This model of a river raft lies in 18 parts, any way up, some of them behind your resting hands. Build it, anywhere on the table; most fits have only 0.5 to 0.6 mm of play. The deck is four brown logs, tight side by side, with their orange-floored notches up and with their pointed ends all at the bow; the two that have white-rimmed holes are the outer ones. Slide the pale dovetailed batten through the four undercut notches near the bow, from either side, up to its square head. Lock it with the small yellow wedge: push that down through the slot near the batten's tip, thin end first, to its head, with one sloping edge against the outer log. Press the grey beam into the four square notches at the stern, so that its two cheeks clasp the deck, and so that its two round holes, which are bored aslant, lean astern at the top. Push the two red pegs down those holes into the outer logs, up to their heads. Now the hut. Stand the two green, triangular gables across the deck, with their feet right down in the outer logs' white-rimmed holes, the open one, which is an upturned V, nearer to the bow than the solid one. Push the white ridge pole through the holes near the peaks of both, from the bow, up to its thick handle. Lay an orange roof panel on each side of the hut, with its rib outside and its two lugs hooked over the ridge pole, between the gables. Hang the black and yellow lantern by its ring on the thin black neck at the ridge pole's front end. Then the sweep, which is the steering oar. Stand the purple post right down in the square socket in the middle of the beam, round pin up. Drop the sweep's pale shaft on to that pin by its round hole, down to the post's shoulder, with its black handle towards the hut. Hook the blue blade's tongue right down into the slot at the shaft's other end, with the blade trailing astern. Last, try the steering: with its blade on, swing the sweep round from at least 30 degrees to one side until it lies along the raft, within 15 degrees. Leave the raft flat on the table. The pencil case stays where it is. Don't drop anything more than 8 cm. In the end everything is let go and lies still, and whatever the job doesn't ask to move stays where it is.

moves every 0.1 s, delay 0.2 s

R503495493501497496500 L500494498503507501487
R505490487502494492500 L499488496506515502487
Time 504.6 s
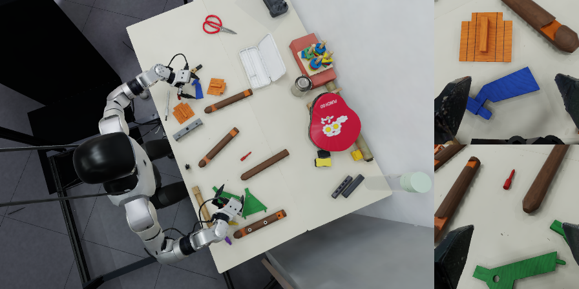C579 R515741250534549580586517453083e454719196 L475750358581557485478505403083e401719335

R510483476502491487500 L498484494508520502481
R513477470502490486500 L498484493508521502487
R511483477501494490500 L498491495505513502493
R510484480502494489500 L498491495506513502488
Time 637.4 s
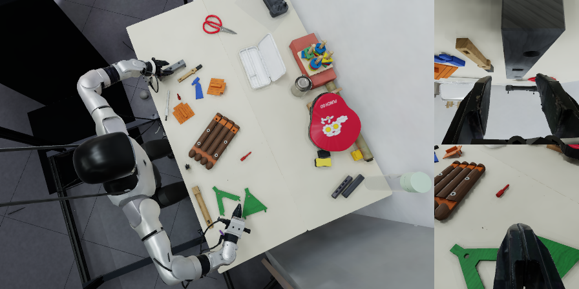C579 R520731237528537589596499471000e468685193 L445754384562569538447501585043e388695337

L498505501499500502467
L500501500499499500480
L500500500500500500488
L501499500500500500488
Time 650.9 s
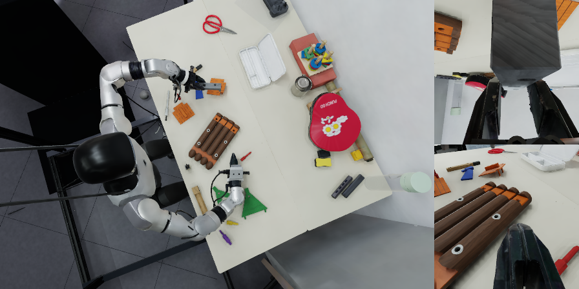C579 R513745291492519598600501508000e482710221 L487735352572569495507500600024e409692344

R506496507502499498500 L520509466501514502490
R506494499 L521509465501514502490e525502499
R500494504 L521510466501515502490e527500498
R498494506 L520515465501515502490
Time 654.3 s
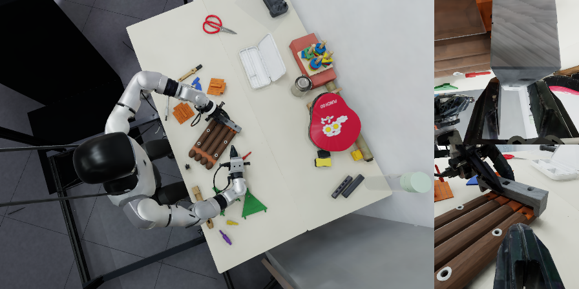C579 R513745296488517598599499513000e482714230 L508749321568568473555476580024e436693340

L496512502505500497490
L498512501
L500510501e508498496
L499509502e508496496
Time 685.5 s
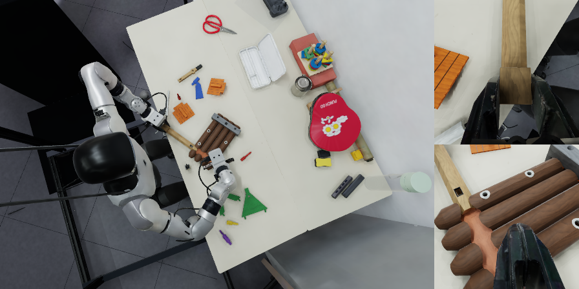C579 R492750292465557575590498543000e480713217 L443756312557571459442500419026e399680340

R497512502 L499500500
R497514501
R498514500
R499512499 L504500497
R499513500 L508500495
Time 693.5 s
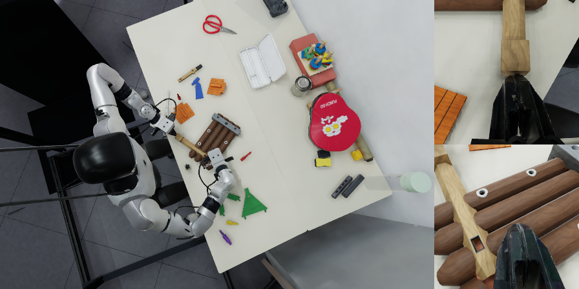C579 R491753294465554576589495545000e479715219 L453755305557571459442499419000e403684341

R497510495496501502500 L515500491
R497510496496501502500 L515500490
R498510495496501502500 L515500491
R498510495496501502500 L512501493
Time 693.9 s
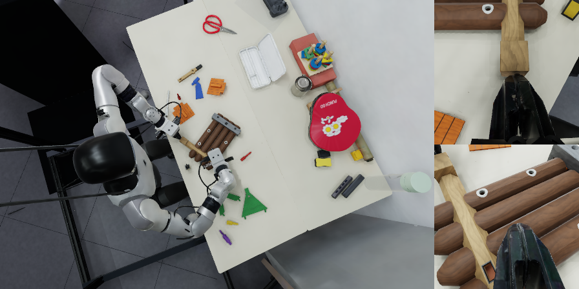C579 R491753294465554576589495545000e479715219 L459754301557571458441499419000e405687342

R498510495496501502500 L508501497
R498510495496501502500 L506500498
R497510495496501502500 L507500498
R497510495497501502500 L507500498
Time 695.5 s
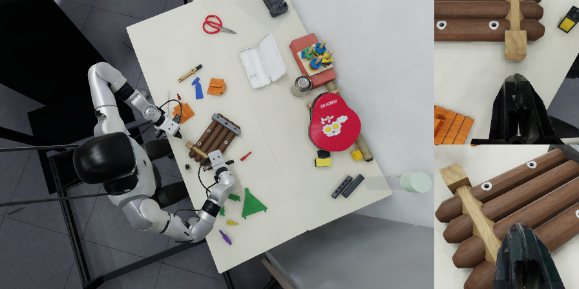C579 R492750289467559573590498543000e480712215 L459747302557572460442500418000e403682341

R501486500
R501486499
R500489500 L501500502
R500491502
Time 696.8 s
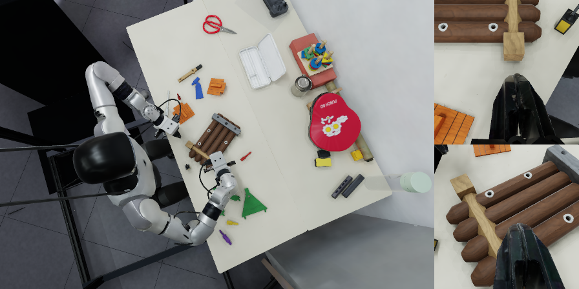C579 R493745288466557575590498543000e480710214 L459746302557571459442499419000e402681341

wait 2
R502500496499509500514 L500490502
R503501492499517501512 L499479504
R503501489498520502521 L499467506
R503500491499519502513 L498463506
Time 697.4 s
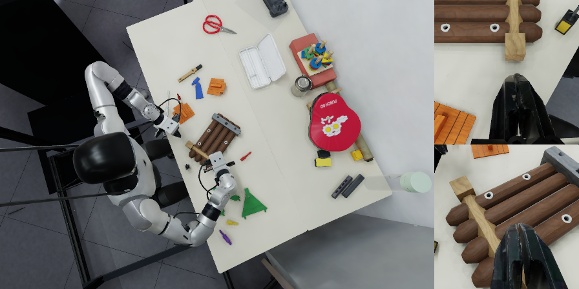C579 R494745287472558577594498535011e479710211 L459743303557572460442500418000e400678340

R503499492499516501507 L498466506
R503500490499515501513 L498467510
R504500488499515501513 L498467514
R504500487498515502508 L499465518
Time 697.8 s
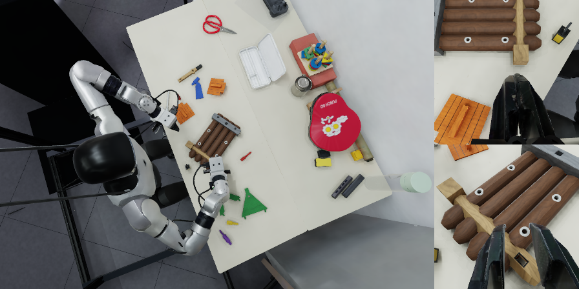C579 R495745284488558581599500515028e475709205 L459731306557571459442500419000e393671336

R504500486498515501505 L500467523500499499500
R504500485498516501500 L501467526
R504500484499516501500 L501469529499499498500e490501494
R505500484499516502500 L502470532497498493500e489504495
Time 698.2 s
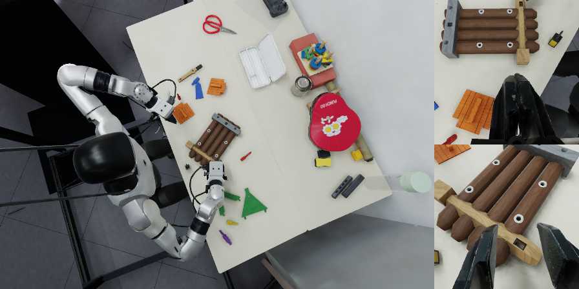C579 R497745279502559581600501497038e471708200 L458719313557571458441500419000e387668331

R505500482499516502500 L501473537495496489500
R505500482498515501500 L499479538495495489500
R505500481498516501500 L500482539494496488500
R506500479498518501500 L500483541494496486500
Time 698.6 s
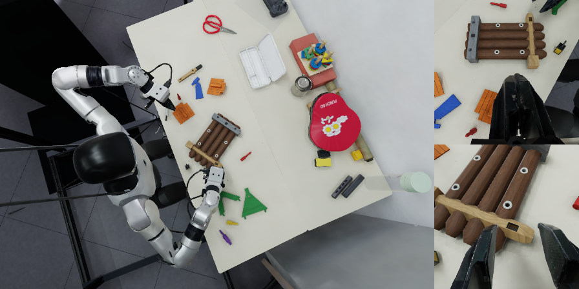C579 R499745273516560578597503478038e467707196 L458709323565562456443501418000e384669329

R505501481499515501500 L500486537495495488500
R505500479499516501500 L499490538495495487500
R507500476499518501500 L499492541493495485500
R505500481499515501500e486500493 L500494534494496487500
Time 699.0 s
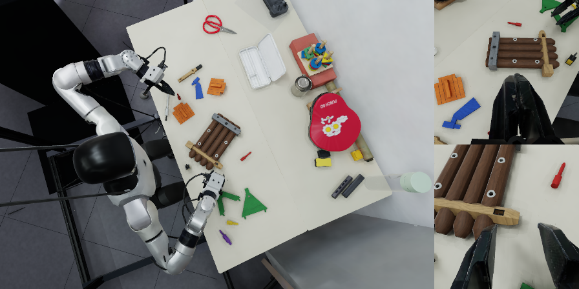C579 R501745266530561573591503460038e462706192 L458704334575548454446503416000e384671330

R506499480499516501500e485501493 L498498536494495486500
R507500474498519501500 L498500539493494484500
R507502467497522502500 L499506543492494481500
R509500467498523501500 L498511544492493481500
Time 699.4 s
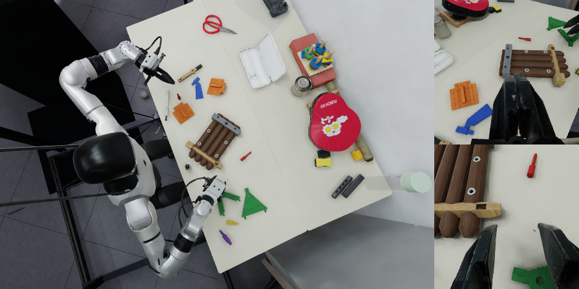C579 R503744258544562565581504441038e457705189 L459703345583530453450505414000e388675335

R510500468498523501500 L496518543497493491500
R509500468498524501500 L490532544500493504500
R508501468498524502500 L485559540500494523500e509540509
R507502468498524502500 L486574533501497534500
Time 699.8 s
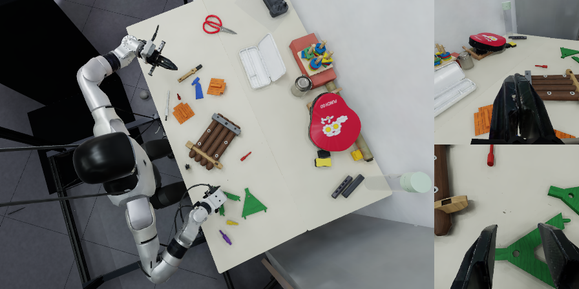C579 R506744246559564549562503421038e451704187 L461698358590504456456515412000e396685340

R507503468498523502500 L485571524504499536500
R507505468498523503500 L489554522505499527500
R506505469498524503500 L489537515504498518500
R506507468498525503500 L490520510503498511500
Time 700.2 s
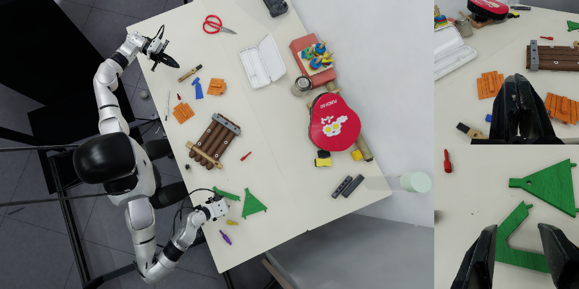C579 R509744236569566530538503407038e448705186 L460719366585529455452503412000e402696343

R505508469498524503500 L491506506503499506500
R505508470497524503500 L495500504502499503500
R504508472497524503500 L497498504
R502510475497523504500 L497498503
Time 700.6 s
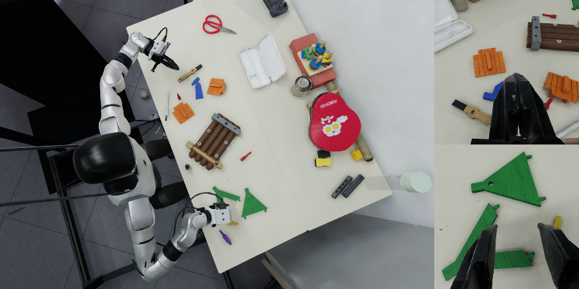C579 R512744226574567509510503401038e447708187 L458724368582536456453500412000e405699343

R500510481498516504500 L499497503
R499510484498514503500e500514508 L499498502
R499509485497514503500e500515509 L500498501
R500508486497514503500
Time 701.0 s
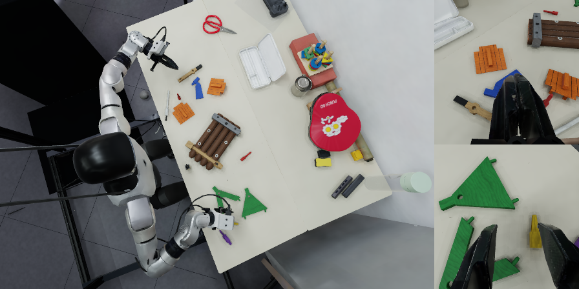C579 R514746220573568493488502401038e448712189 L458724368582538457453501412000e404698343

R500506487496510502500
R498509489497508502500
R499510491497508502500
R501510490497509502500
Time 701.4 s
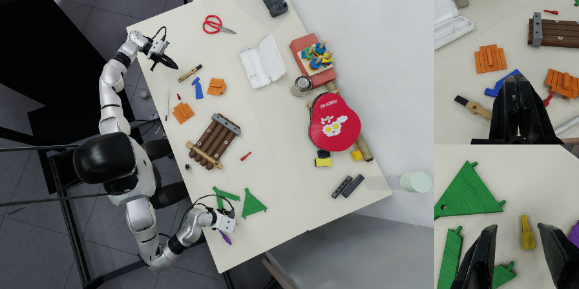C579 R514747217570570483475502403038e449716192 L458724368582539457453501412000e404698343

R501510490497510502500
R499508491497507502500
R498506493496504501500
R498503495496501500500
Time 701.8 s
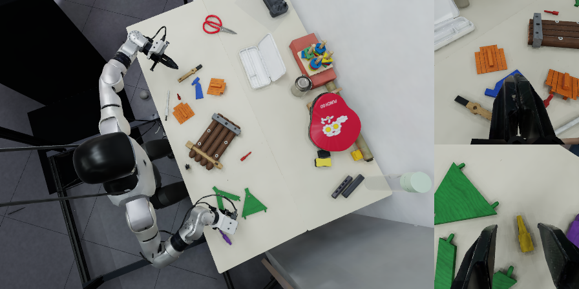C579 R515749215567571476465502406038e450718194 L458724368582538457453501411000e404698343

R498503496
R498503496
R498503497
R498502497
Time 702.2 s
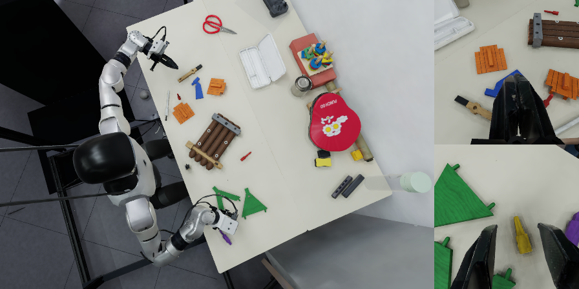C579 R515749215567570474464500407038e450719194 L458724368582538457454501411000e404698343

R498502498
R499501499
hold
hold
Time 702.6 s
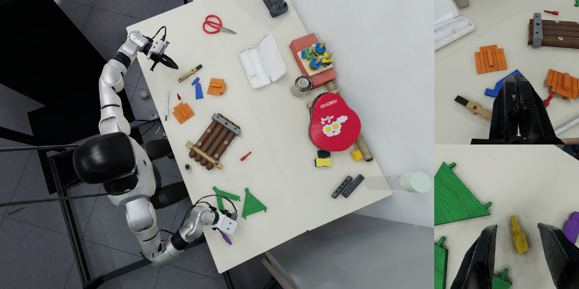C579 R515750214566570473464498407038e450719194 L458724368582538457454501411000e404698343

hold
R495498500500495500500
R490497500500492500500
R488495501501490500500
R491495504502491500500
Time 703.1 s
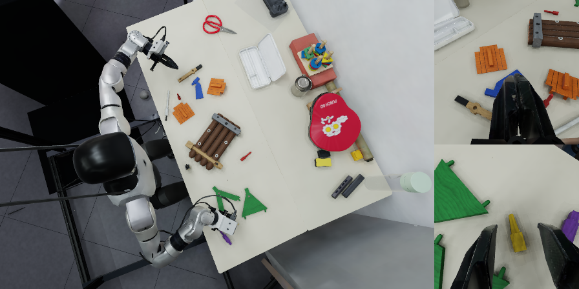C579 R513750213567570474467497406038e448717193 L458724368582538457454501411000e404698343

R494496504502493500500
R495499504501493500500
R494502502501492500500
R493503501500491500500
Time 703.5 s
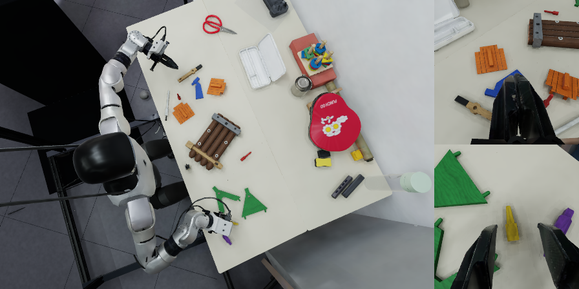C579 R510749214569570481476498403038e444714190 L458724368582538457454501411000e404698343

R495501500500492500500
R499499501500495499500
hold
hold
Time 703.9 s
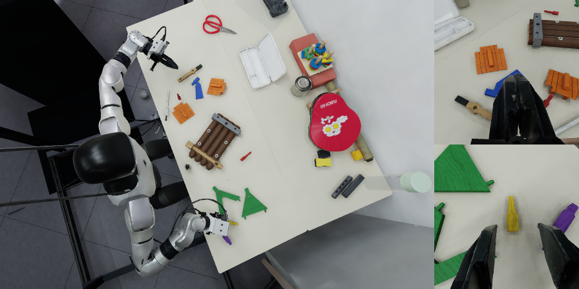C579 R508750214570571488485498401038e441712188 L458724368582538457454501411000e404698343

hold
hold
R504510499500500500495
R510520499500500500495
R512526497
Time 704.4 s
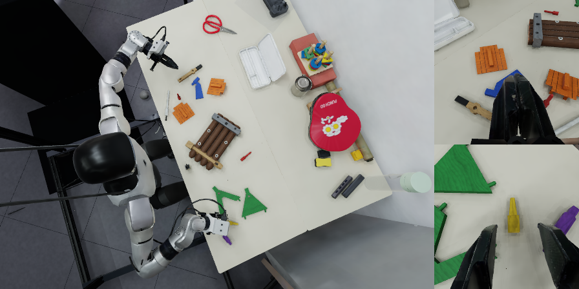C579 R509750214571570489486499401037e442713188 L458724368582538457454501411000e404698343

R510524496
R507518497
R506514498
R504508499499500500471
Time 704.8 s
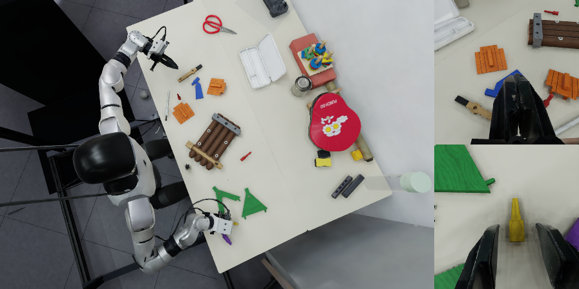C579 R512758214570570489486498401035e443715190 L458724368582538457454501411000e404698343

R502504499500500500471
R501501500500500500484
R501500500500500500493
R500500500500501500493
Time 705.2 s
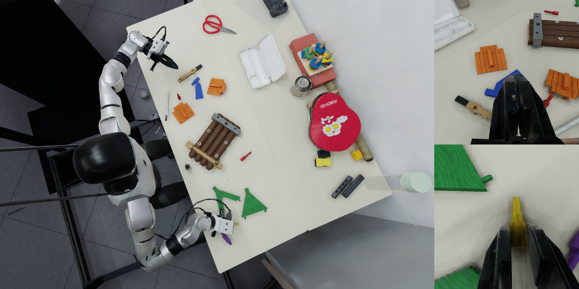C579 R513760214570570488486498401014e443716191 L458724368582538457454501411000e404698343

R500500500500500500493
R500496500
R500492501
R500482501
R499474501
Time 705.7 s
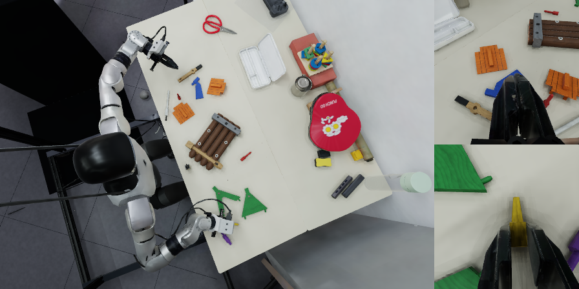C579 R514759213571570488486497401014e444716191 L458724368582538457454501411000e404698343

R499480501
R499490502
R499498501
hold
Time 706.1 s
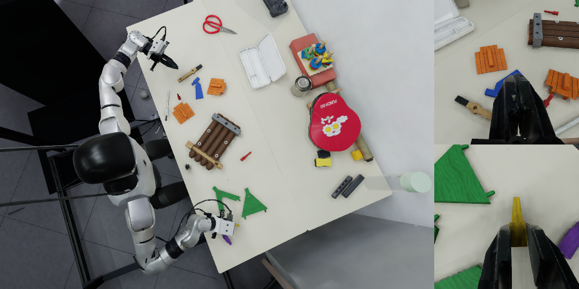C579 R514753213571570488486498401014e445713189 L458724368582538457454501411000e404698343

hold
R499488503 L503502490499503499500
R498476505 L506505479498506498500
R497467511 L510506467498508496500
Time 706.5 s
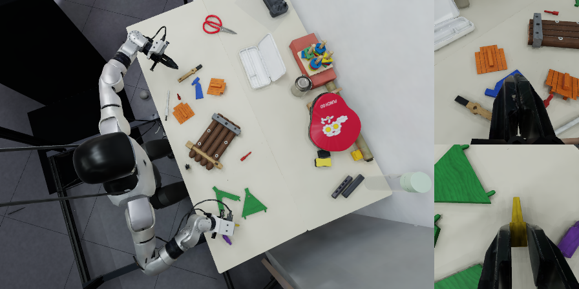C579 R514752213571570488486497401014e445712189 L457724368582539457453500412000e403697343

R496464516501500499490 L514504462498509494500
R495467517 L515502462498508494500
R495476514500497495490 L516502461498507494500
R497484510499495491490 L514504461499506495500
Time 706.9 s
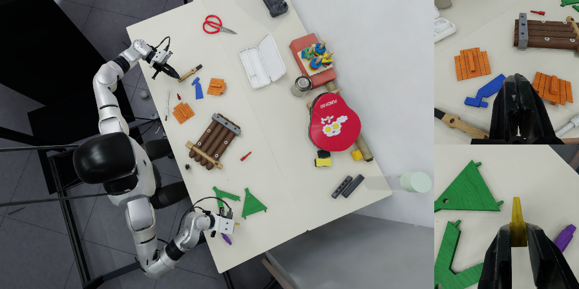C579 R513740218572569488486497401014e448710188 L460728356578535448445498416000e399696342

R498488508498494487490 L514505458499507495500
R501486508497493485490 L514505458499507495500
R501486509497493485490 L513508457499507497500
R500486509496493485490 L511510457498506498500
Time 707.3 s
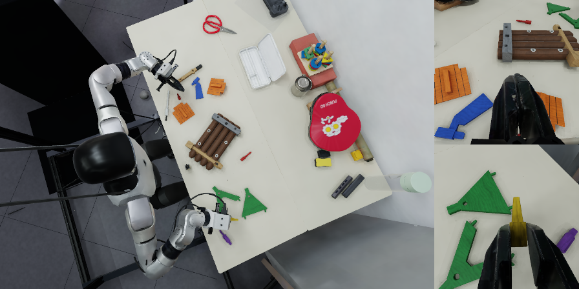C579 R511735221579560493493497400014e446710188 L465729343576530443440500420000e397695342

R499488509496493485490 L510511457498506498500
R499489510496492485490 L510511456498506498500
R499489510497492485490 L510511456499507498500
R499488511497493485490 L510511456499507498500
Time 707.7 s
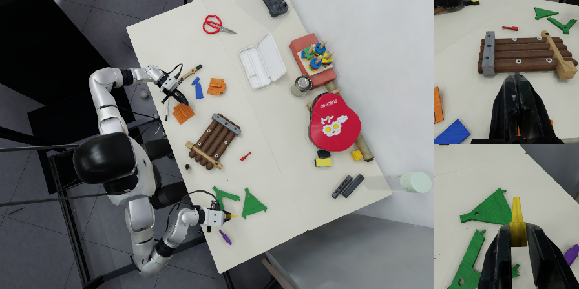C579 R511731225589546498501494400014e441713189 L469732330574527438436500423000e397697341

R498488512497493485490 L510512456498507498500
R498488513497492486490e490498499 L509512456498507498500
R497489513497492486490e491496498 L509512455498507498500
R497489514497492485490 L509511455499508498500
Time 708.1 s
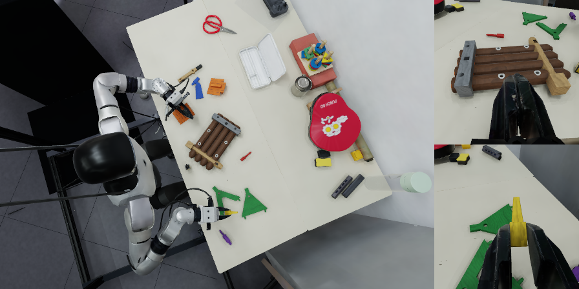C579 R511727228595531504508490401014e436714189 L473736316570524433431500427000e399703341

R496490513498493485490 L509511455498508498500
R495490515497491483490 L508511455498510497500
R494489518496490482490 L508511454497512497500
R495492514497492487490e500498499 L504507468499509498500
